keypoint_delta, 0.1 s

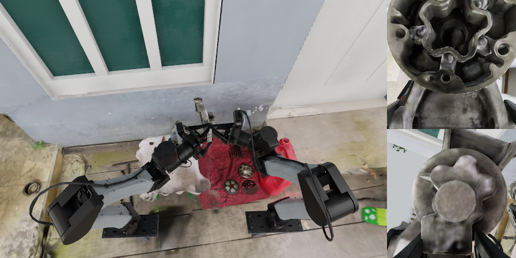R 73 646 435, -94 -12 32, 1 93 38, 40. L 50 640 409, 77 -6 63, -10 -99 3, 84. Camera 900, 0 83 56, 100 1 0

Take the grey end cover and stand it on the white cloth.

R500513499497487497499528503 L499487499502527493498444503
